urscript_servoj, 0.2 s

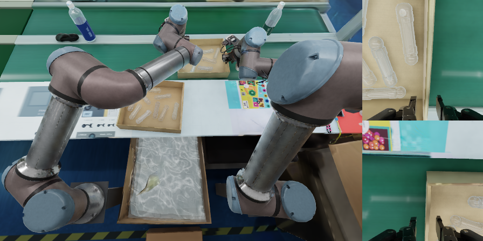R joints 83 -57 104 -162 -86 -7, 715 -325 54, 44 1 -90, -2 100 0, 32. L joints 52 -30 50 -130 -74 -36, 848 -22 53, 43 2 -90, -2 100 1, 32. Camera 69 -8 777, 36 -3 -93, -3 -100 2
servoj([1.4452, -1.0012, 1.8188, -2.8292, -1.5077, -0.1220]) # right
rq_move(162) # right
servoj([0.9021, -0.5223, 0.8707, -2.2615, -1.2899, -0.6303]) # left
rq_move(162) # left

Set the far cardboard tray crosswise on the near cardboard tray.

servoj([1.4451, -0.9827, 1.8241, -2.8506, -1.5076, -0.1221]) # right
servoj([0.9027, -0.5129, 0.8731, -2.2718, -1.2920, -0.6284]) # left
rq_move(161) # left
